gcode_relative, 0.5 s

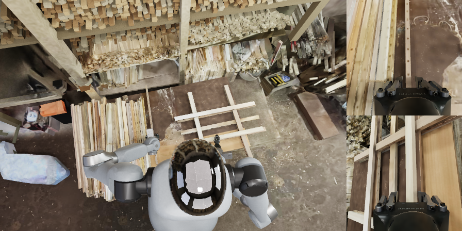R 305 -259 67, 65 -21 -73, -76 -11 -64, 47. L 367 200 35, 46 5 -88, 11 -99 0, 29. Camera -37 49 1579, 33 0 -94, -5 -100 -1

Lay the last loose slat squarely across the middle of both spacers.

T1 G91 G1 X-12.0 Y-2.6 Z37.8 A-0.3 B0.2 C0.3 S48.0
T2 G91 G1 X0.3 Y-1.3 Z4.7 A0.4 B0.0 C-0.4 S0.0
